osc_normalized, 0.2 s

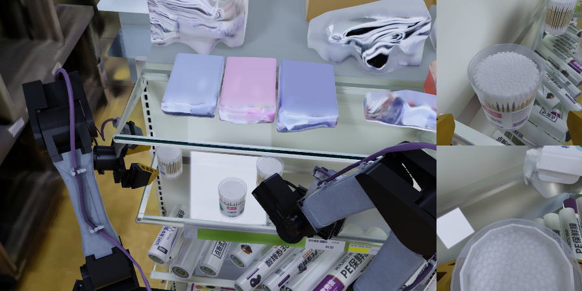R 258 -166 60, 73 -47 -49, -54 -84 0, 62. L 341 247 63, 39 -85 -35, -91 -42 1, 83. Camera -354 -2 846, 69 8 -71, 12 -99 0

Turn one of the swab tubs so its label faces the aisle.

[0.001, 0.002, -0.023, 0.005, -0.007, -0.001, -0.05, 0.000, 0.000, 0.000, 0.000, 0.000, 0.000, -0.80]
